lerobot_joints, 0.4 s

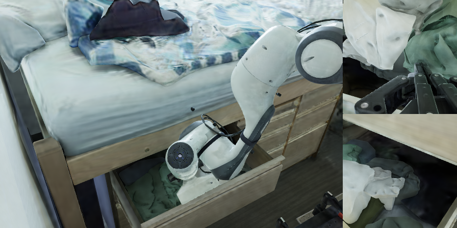R joints 9 40 20 -119 -86 138 104, 537 216 -334, 42 -35 -83, 15 94 -32, 1. Camera -86 623 502, 70 -38 -61, -48 -88 0
{"j1.pos": 9.4, "j2.pos": 39.6, "j3.pos": 19.9, "j4.pos": -119.4, "j5.pos": -86.3, "j6.pos": 137.8, "j7.pos": 103.5, "grip.pos": 1}

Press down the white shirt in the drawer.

{"j1.pos": 5.1, "j2.pos": 28.4, "j3.pos": 19.4, "j4.pos": -130.1, "j5.pos": -87.3, "j6.pos": 142.6, "j7.pos": 102.9, "grip.pos": 0}
